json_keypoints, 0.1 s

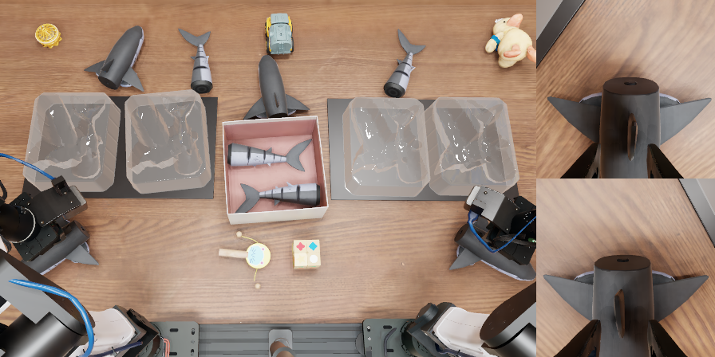R 181 -388 82, 6 13 -99, 83 -56 -2, 29. L 193 415 82, 7 -12 -99, -77 -64 2, 29. Camera 28 38 907, 31 -2 -95, -1 -100 1
{"right": {"points": [173.2, -403.5, 200.3, 160.5, -374.5, 82.0, 200.7, -401.9, 81.0]}, "left": {"points": [184.1, 428.9, 200.4, 174.3, 399.4, 82.0, 211.9, 430.6, 81.2]}}

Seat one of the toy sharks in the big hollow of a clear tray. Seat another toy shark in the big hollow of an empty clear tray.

{"right": {"points": [174.7, -404.3, 211.9, 164.7, -377.9, 92.7, 205.3, -405.6, 93.3]}, "left": {"points": [184.6, 430.1, 212.4, 177.4, 403.4, 93.1, 214.8, 434.5, 93.8]}}
